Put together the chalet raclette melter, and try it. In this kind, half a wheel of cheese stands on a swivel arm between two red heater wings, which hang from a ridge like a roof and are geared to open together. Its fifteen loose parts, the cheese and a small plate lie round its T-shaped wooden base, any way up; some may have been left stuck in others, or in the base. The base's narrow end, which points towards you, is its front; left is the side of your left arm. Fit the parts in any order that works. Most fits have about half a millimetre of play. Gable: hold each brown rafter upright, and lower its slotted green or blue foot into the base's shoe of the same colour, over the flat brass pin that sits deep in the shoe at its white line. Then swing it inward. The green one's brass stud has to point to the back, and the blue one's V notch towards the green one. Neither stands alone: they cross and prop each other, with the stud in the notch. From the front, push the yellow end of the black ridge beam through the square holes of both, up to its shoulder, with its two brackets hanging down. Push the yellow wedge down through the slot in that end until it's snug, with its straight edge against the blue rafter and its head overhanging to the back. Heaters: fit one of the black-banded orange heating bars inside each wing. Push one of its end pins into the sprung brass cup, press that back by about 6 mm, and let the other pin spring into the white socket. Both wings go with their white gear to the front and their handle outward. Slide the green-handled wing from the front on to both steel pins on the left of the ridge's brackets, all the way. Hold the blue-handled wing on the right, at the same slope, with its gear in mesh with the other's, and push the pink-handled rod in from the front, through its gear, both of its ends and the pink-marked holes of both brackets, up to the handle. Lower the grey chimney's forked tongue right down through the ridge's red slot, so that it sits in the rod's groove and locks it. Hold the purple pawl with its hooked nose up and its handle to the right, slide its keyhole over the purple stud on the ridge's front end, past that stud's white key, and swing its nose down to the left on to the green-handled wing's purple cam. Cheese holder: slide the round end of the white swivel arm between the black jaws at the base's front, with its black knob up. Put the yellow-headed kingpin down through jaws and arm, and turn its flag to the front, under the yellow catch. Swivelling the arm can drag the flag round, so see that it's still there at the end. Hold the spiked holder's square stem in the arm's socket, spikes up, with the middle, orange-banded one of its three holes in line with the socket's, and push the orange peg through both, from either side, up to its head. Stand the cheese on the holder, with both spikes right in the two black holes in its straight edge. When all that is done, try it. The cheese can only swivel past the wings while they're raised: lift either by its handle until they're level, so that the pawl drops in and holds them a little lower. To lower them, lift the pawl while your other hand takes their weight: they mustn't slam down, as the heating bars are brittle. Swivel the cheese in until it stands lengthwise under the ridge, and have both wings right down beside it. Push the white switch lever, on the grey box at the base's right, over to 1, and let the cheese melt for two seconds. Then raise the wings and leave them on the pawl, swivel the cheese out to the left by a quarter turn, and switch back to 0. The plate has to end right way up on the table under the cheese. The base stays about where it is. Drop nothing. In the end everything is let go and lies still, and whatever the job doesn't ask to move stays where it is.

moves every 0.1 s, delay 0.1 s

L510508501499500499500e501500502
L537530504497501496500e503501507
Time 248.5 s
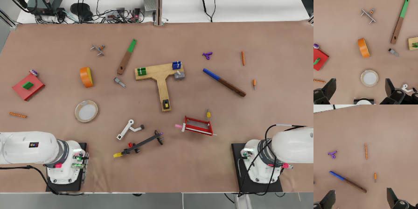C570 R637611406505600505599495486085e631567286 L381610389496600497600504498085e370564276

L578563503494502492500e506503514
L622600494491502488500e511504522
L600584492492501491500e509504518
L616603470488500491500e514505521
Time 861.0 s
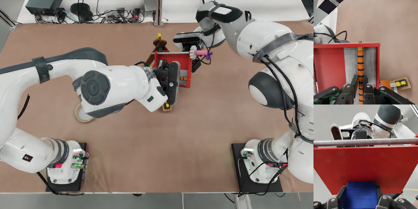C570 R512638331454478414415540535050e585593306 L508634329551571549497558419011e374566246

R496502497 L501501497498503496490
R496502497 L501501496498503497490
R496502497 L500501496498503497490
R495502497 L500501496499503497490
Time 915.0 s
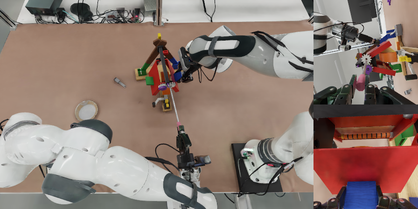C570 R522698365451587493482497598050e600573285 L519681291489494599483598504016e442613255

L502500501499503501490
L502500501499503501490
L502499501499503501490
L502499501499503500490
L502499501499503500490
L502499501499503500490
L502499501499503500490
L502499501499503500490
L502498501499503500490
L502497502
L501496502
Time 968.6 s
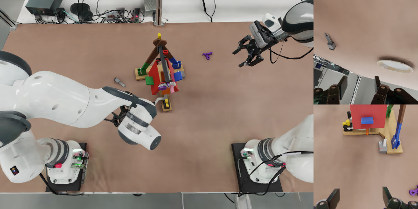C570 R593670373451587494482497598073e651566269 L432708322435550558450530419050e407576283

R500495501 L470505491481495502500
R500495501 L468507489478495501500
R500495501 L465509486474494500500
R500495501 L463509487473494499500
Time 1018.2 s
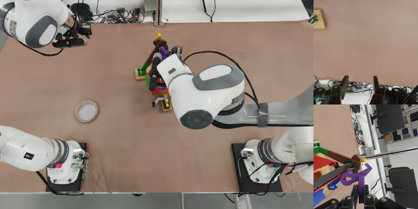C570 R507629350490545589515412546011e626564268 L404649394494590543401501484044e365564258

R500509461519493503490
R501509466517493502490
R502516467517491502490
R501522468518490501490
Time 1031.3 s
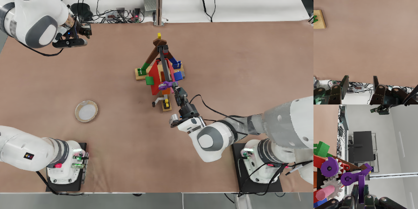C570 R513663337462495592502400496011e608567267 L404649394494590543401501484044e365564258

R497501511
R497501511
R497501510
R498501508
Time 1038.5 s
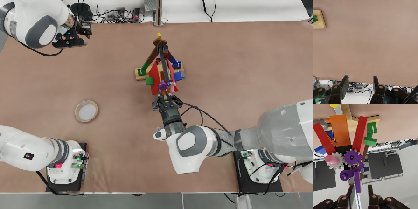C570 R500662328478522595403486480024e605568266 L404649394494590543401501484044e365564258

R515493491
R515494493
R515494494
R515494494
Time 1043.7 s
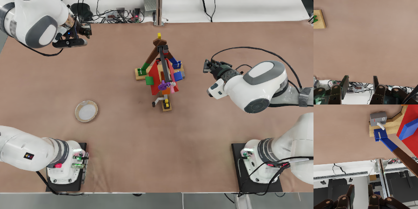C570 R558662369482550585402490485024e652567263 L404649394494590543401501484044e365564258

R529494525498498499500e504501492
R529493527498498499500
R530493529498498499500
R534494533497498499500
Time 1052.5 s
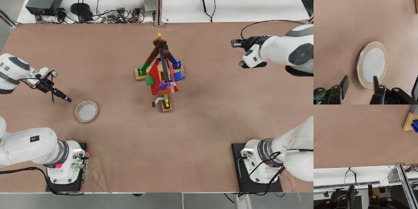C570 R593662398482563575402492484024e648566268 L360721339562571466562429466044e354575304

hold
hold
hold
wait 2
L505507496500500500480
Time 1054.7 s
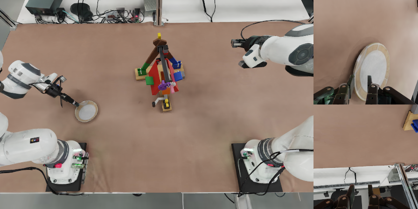C570 R593662398482563575402491484024e648566268 L369729335564569465560427466024e355578309

L502504496
L502504496
L502502496
L502500497
L500498499
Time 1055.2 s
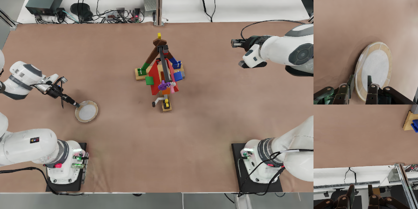C570 R593662398482563575402491484024e648566268 L369731334562570465561429466024e355578309

L499497501
L499496501
L499496501
L499496501
L499496501
L499496501
L499496501
L499496501
L499496501
L500496501
L500497500
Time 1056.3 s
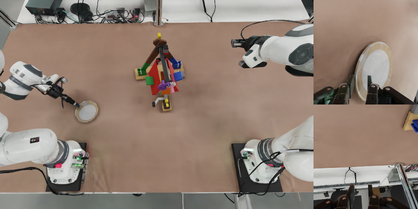C570 R593662398482563575402491484024e648566268 L369731334562570465561429465024e355578309

L500498499
hold
L501501499
L502502498
L502503499
L503504499
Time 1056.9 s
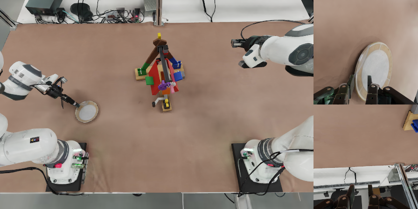C570 R593662398482563575402491484024e648566268 L369731334562571466561429465024e355578309

L502505499
L502506499
L501507499
L501508500
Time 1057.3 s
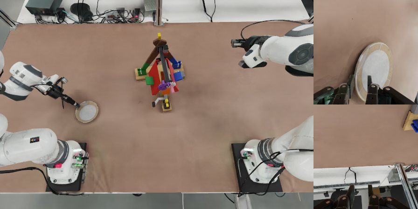C570 R593662398482563575402491484024e648566268 L370731334562571466562429465024e355578309

L500508500
L500509500
L499509500
L499509500
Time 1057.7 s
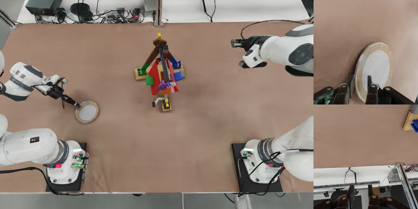C570 R593662398482563575402491484024e648566268 L370731334562571466562430465024e355578309

L500508500
L500508500
L500508500
L500508500
L499508501
L499508500
L499507501
L499506502
L499505503
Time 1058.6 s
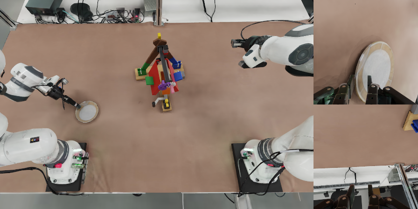C570 R593662398482563575402491484024e648566268 L370732333562571466562429465024e355578309

L499505503
L499504503
L499504503
L499503503
L500500500
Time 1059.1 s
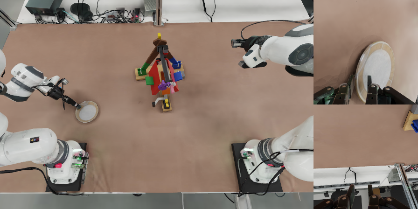C570 R593662398482563575402491484024e648566268 L370733333562571466562429465023e355578310

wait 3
L501500501
L501500502
L501500502499500500476
L501500502499500500476
L501500501499500500477
L501499501499500500493
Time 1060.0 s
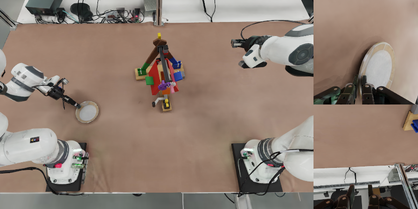C570 R593662398482563575402491484024e648566268 L370733333562571466562429465006e355578310

L501499500499500500494
L501499500499500500494
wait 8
L500487500
L500475500
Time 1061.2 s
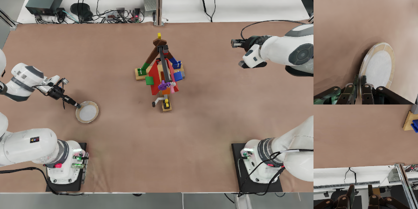C570 R593662398482563575402491484024e648566268 L370733334562570466561429466006e355578310

L499461500
L497449499
L503441497
L510437495502501502500
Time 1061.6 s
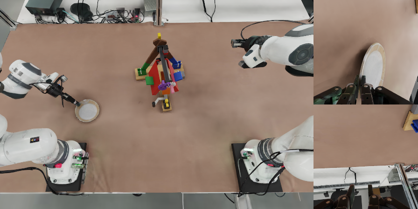C570 R593662398482563575402491484024e648566268 L372726335564569465560427467003e356576306

L525451490502501502500
L536467487502502503500
L545481485501502503497
L538489487
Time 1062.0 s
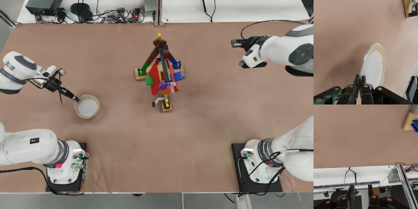C570 R593662398482563575402491484024e648566268 L378713337563569465560428467003e360570295

L538494492
L539495495503499502497
L543495496503498502497
L534494495503498502497
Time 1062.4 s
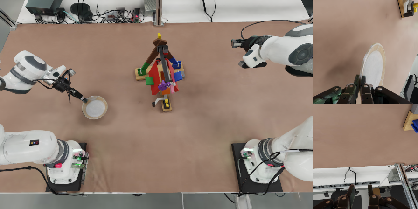C570 R593662398482563575402491484024e648566268 L391713335563568463560427467003e363569293

L535493495503499502497
L537493496503498502497
L542493497503498502497
L533493496503498503497
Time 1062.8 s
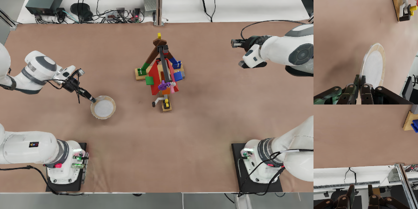C570 R593662398482563575402491484024e648566268 L403713335563568463559427467003e366569293

L534493495503499503497
L535493496504498502497
L540493497504498502497
L531493496504499502497
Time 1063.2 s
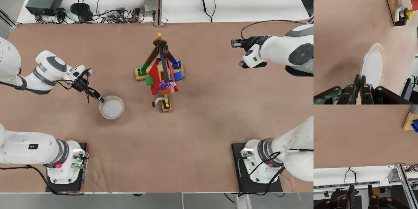C570 R593662398482563575402491484024e648566268 L416713335563568463559427467003e370569293

L532494496503499503497
L534494498503498502497
L539494501503498502497
L531494501503498502497
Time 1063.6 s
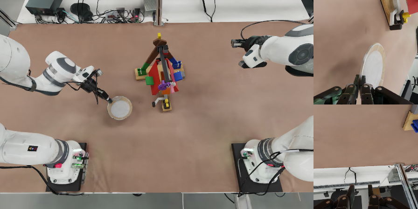C570 R593662398482563575402492484024e648566268 L428712334563568463560427467003e373569292

L533495503503499502497
L536496504503499502497
L537497505502498502497
L541499504502498502497
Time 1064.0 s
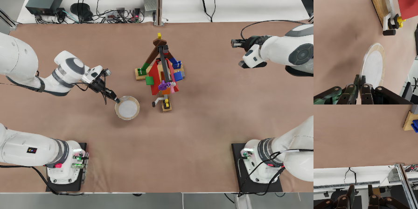C570 R593662398482563575402492484024e648566268 L439711334562569464560428466003e376569291

L542502504
L536512505
L528521505
L516529506
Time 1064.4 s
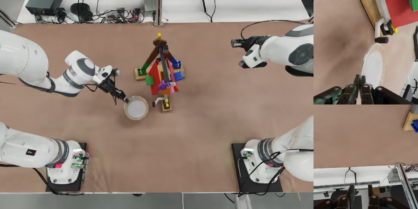C570 R593662398482563575402492484024e648566268 L451711333562570464561428466003e380570293

L507534506
L502531507
L500526507
L500521507503500499497
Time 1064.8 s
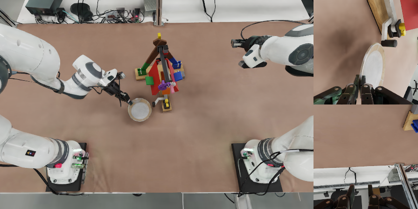C570 R593662398482563575402492484024e648566268 L454719333562570464562429468003e383574301

L499518507503500499497
L500517507504500500497
L502517508504500500497
L508514509504500500497
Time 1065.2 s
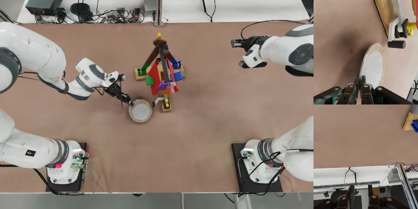C570 R593662398482563575402492484024e648566268 L455725333562569464562428468003e384577306

L513511510503500500497
L518508512503501500497
L520506513503500500497
L520505513503500501497
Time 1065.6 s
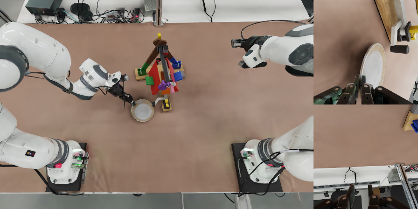C570 R593662398482563575402492484024e648566268 L459727335563569463561428467003e386580310

L518504512503499502497
L514504510503499502497
L511504509503499502497
L508505508502499502497
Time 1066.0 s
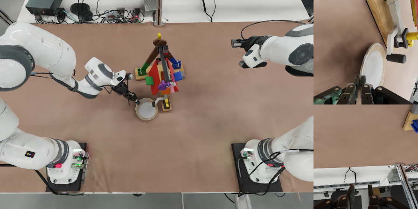C570 R593662398482563575402492484024e648566268 L465728337563569463560427466003e388582312

L507505508502499502497
L507505508502499502497
L505505507502499502497
L503507506502499503497
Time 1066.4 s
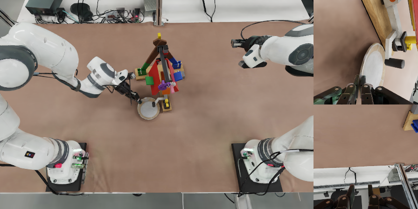C570 R593662398482563575402492484024e648566268 L468728338563568463559427466003e389583313

L501510506503499503497
L499509505503499503497
L498509505503499503497
L497509504503499503497
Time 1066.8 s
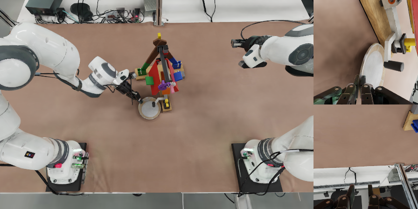C570 R593662398482563575402492484024e648566268 L469728339563568463559427467003e389583313

L497509504503499503497
L497509504503499503497
L497509504503499503497
L497509504503499503497
L497509504503499503497
L497509504502499503519
L497508504502499503519
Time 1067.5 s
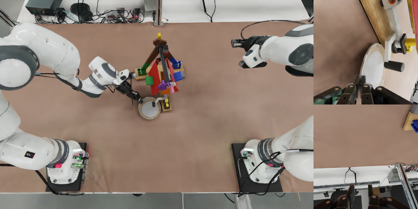C570 R593662398482563575402492484024e648566268 L469728339563568464559427466003e389584313

L497508504502499503518
L498505503502499502507
L499501503
L499499503
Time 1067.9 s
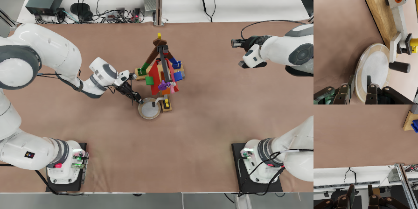C570 R593662398482563575402492484024e648566268 L468731339562570464561429466022e390584314

L500498503
L500498503
L500498503
L499498503
L499498502
L495493504
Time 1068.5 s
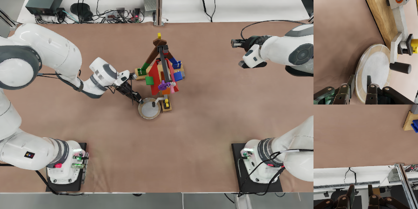C570 R593662398482563575402492484024e648566268 L468731340562570465561429466022e390585314

L491489506
L484482510501500500518
L477475513501500500518
L467462516500500500517
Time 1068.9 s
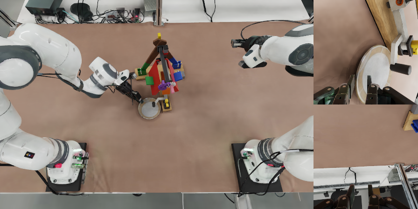C570 R593662398482563575402492484024e648566268 L468730341562571466562429466029e390584314

L460451516
L464457509
L471468500
L479480491
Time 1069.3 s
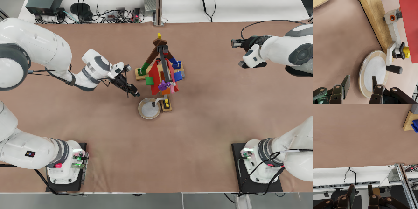C570 R593662398482563575402492484024e648566268 L462722349564570467561428467040e386580310

L484488487499503502500
L488491490
L490492495
L492492497
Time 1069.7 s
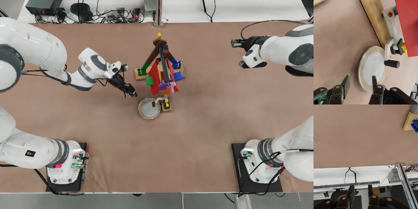C570 R593662398482563575402492484024e648566268 L459720347563570466562429467040e384578308

L492492498
L492492498
L482489491503508501500
L472486485507514501500
L465485481510518500500
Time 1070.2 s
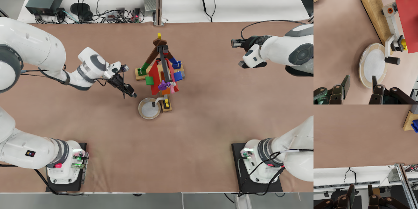C570 R593662398482563575402492484024e648566268 L457719345560571464561430463040e384577306

L462484478512521499500
L463486478512523499500
L466488479513524499500
L471490482513525499500
